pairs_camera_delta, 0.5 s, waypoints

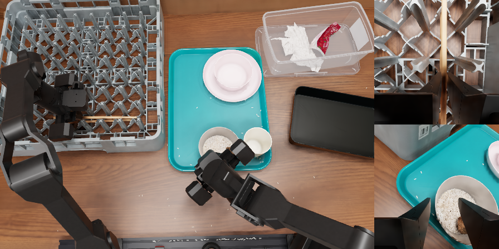R 59 94 831, -34 -35 87, 73 -68 1, 34. L -313 -25 904, 26 32 91, 4 94 -34, 4. Camera 911, -2 -33 -94

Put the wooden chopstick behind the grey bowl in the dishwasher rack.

R: position x=-6 y=+4 z=+11 rotation rx=+0.1 ry=-0.1 rz=-0.3 grip=+1 | L: position x=+0 y=+1 z=+5 rotation rx=-0.1 ry=+0.1 rz=-0.1 grip=+14
